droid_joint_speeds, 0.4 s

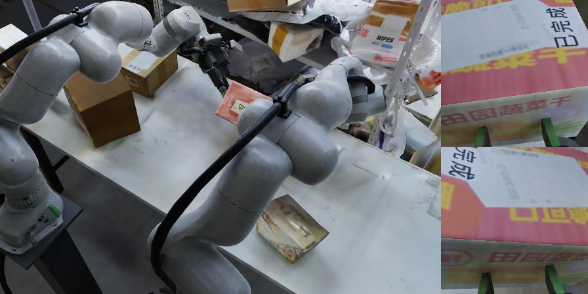R joints -12 41 5 -89 48 91 -99, 599 -183 153, -30 82 -49, 86 1 -51, 51. L joints -15 51 11 -75 -67 82 74, 598 -15 161, -45 -81 -36, -59 -3 80, 51. Camera -303 -552 1260, 51 32 -79, 54 -84 0

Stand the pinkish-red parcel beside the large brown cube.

[0.16, -0.17, 0.06, -0.22, 0.04, 0.42, -0.24, 0.42, 0.03, -0.15, 0.09, -0.13, 0.19, 0.09, 0.37, 0.41]
